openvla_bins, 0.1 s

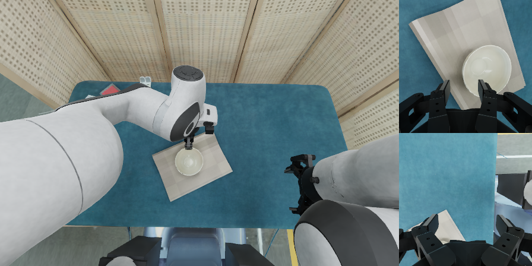R 238 147 432, -1 39 92, -6 92 -39, 85. L -40 31 658, -5 51 86, 0 86 -51, 43. Camera 759, 1 -37 -93

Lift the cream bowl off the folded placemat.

128 128 128 128 128 128 255 128 128 128 128 128 128 129
